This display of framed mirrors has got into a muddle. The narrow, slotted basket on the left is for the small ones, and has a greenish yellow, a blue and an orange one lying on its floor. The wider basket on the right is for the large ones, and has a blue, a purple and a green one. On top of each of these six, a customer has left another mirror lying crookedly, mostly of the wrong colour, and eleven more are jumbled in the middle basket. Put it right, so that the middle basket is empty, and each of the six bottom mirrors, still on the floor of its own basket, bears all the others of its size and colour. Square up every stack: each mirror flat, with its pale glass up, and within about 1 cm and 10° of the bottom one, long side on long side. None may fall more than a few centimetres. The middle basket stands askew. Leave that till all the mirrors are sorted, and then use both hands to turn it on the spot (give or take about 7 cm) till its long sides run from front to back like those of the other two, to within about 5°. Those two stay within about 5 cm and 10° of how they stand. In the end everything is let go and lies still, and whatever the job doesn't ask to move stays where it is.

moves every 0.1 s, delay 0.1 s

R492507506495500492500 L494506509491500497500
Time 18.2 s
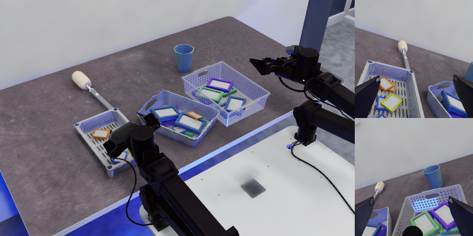C539 R570682551424505565561540568091 L461691476459508591583462541091

R484513512489500483500 L489511518481500495500
R481517517485501476500 L486511522475501495500
R481517518484500473500 L485509522472501495500
R483518516483499471500 L486512521469502493500
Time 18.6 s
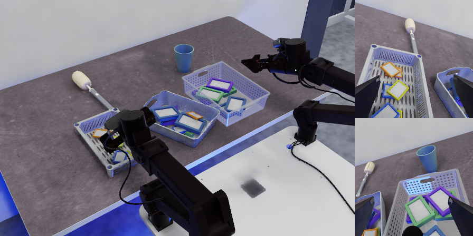C539 R563686555428532561569536562091 L458696483461535585580467550091

R484519514483499471500 L488514520468502492500
R485519513482498470500 L489515518468503492500
R486519513481498470500 L489515516467503491500
R487518512481497471500 L489515515467504491500
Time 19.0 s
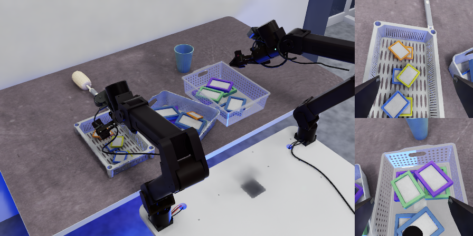C539 R555692561446569548579523557091 L452701491470570565579480558091

R488519511480496471500 L489516515467504490500
R487519512480496471500 L489517516467505489500
R486520512479495471500 L490517516467505488500
R487519511481496474500 L491516514471505489500
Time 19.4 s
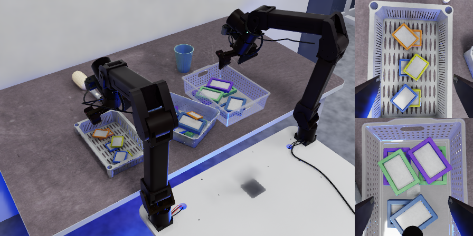C539 R548699567474593524582508556091 L447706499485594532580493560091

R489519510483496477500 L492515512474504490500
R496512504489497486500 L496509505484503494500
R503506499495499493500 L501505498492502498500
R504501498498500497500 L503500496497501500500
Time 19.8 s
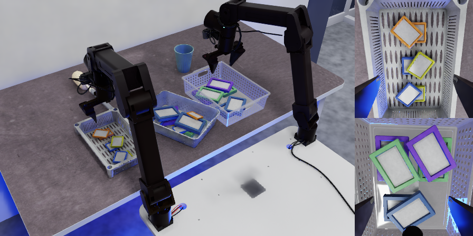C539 R543704570495600507581500559091 L443711504496600507582499558091

R502501500
R501502500
R502503500
R501502501
